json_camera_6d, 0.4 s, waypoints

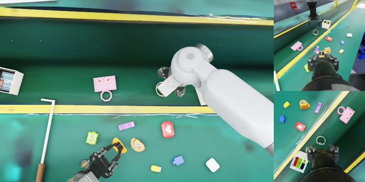R 123 -25 820, -6 13 99, -65 -76 6, 85. L -72 210 745, 42 -29 86, 64 77 -6, 33. Camera 868, 6 -13 -99
{"right": {"position": [0.123, -0.025, 0.820], "rotation": [-0.755, 0.643, -0.127, -0.653, -0.755, 0.057], "gripper": 0.085}, "left": {"position": [-0.072, 0.210, 0.745], "rotation": [0.642, -0.573, -0.509, 0.639, 0.767, -0.058], "gripper": 0.033}}

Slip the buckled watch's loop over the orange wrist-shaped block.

{"right": {"position": [0.114, -0.009, 0.865], "rotation": [-0.772, 0.622, -0.135, -0.633, -0.771, 0.070], "gripper": 0.076}, "left": {"position": [-0.072, 0.210, 0.745], "rotation": [0.642, -0.573, -0.509, 0.639, 0.767, -0.057], "gripper": 0.000}}
